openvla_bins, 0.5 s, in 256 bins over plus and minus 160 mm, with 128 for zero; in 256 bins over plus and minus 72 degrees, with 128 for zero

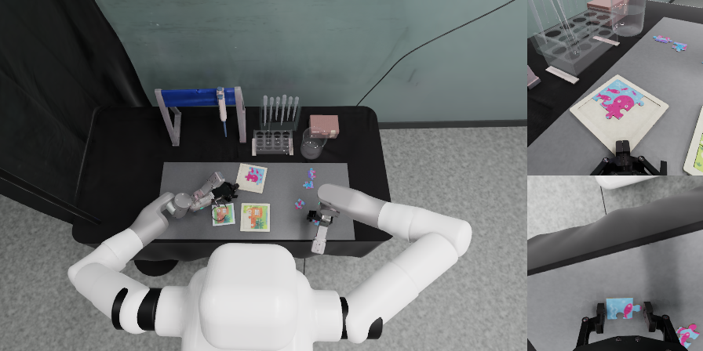R 206 170 1196, -1 37 93, -97 -23 9, 46. L -108 44 1244, 73 -28 62, 56 77 -30, 0. Camera 1186, 1 -38 -93

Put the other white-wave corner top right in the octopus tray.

127 126 127 128 128 128 117 128 128 128 128 128 128 0
